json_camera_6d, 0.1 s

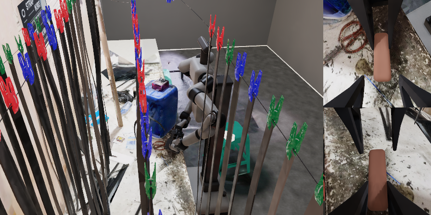R 79 254 1957, -31 79 -54, -95 -30 11, 23. L 68 270 1895, -8 28 96, 91 41 -4, 46. Camera 1405, 0 -83 -56
{"right": {"position": [0.079, 0.254, 1.957], "rotation": [0.075, -0.543, -0.836, -0.948, -0.298, 0.108], "gripper": 0.023}, "left": {"position": [0.068, 0.270, 1.895], "rotation": [0.402, -0.868, 0.290, 0.912, 0.409, -0.040], "gripper": 0.046}}

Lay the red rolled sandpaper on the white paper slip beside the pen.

{"right": {"position": [0.079, 0.254, 1.957], "rotation": [0.074, -0.543, -0.836, -0.948, -0.299, 0.110], "gripper": 0.000}, "left": {"position": [0.068, 0.270, 1.903], "rotation": [0.404, -0.869, 0.287, 0.912, 0.408, -0.047], "gripper": 0.046}}
